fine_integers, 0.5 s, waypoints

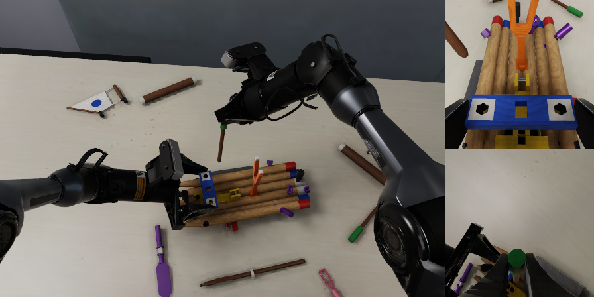R 408 2 218, 17 63 -76, 67 -64 -38, 12. L 309 43 94, 27 -83 -50, -95 -31 0, 83. Camera -8 -31 734, 55 6 -83, 10 -99 0
40762,165,21765,-23605,-8393,-5296,1204,30931,4288,9356,18631,-13481,10775,8309

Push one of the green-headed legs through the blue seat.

37432,4620,21668,-21799,-13181,-6096,0,30938,4278,9381,18635,-13467,10765,4271
